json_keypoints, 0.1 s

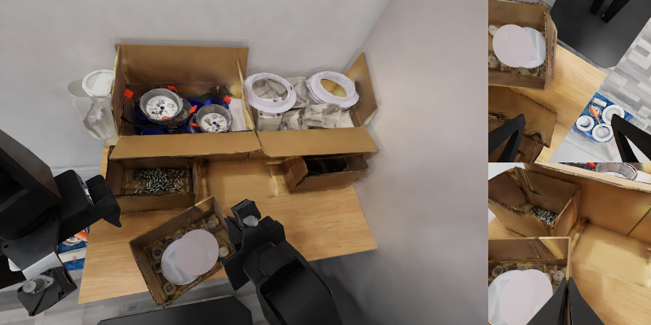R 331 -187 112, 74 35 -57, 43 -90 1, 3. L 315 22 166, -17 -13 -98, -53 85 -2, 91. Camera 237 -144 503, 47 -19 -86, -14 -98 14
{"right": {"points": [242.2, -228.3, 180.6, 326.4, -176.5, 111.8, 336.2, -197.0, 112.0]}, "left": {"points": [335.4, 37.4, 283.3, 285.6, 69.3, 165.0, 344.3, -25.1, 167.1]}}

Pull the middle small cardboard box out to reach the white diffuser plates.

{"right": {"points": [241.9, -226.2, 176.7, 326.3, -175.1, 107.7, 334.8, -193.2, 107.6]}, "left": {"points": [339.1, 39.3, 279.8, 289.9, 75.2, 162.2, 349.8, -19.6, 161.7]}}
